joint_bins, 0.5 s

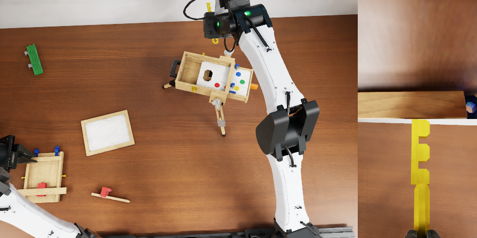R joints 15 140 144 -56 -1 11, 593 -98 188, 59 16 -79, 10 -99 -13, 8. L joints 50 134 98 -82 22 -34, 262 459 22, 1 -58 -81, 100 0 2, 12. Camera 27 32 896, 37 -2 -93, -5 -100 0

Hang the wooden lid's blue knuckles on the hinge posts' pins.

149 123 124 123 134 137 0 128 128 128 128 128 128 0
